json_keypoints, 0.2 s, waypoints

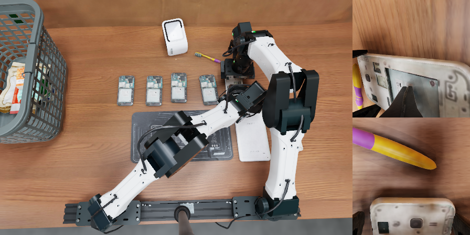R 487 -210 14, 8 0 -100, -4 -100 0, 78. L 411 -210 16, 63 -23 -74, -73 14 -67, 0. Camera 63 32 783, 32 -1 -95, -3 -100 0
{"right": {"points": [477.0, -209.2, 133.2, 489.2, -160.6, 13.6, 484.9, -258.5, 13.5]}, "left": {"points": [335.7, -182.1, 105.1, 404.0, -208.7, 9.6, 418.7, -211.4, 22.9]}}

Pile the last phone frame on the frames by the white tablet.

{"right": {"points": [474.4, -215.1, 133.0, 486.5, -174.2, 13.7, 482.5, -255.6, 13.2]}, "left": {"points": [333.5, -179.8, 94.7, 400.4, -205.4, -2.1, 415.3, -208.2, 10.9]}}
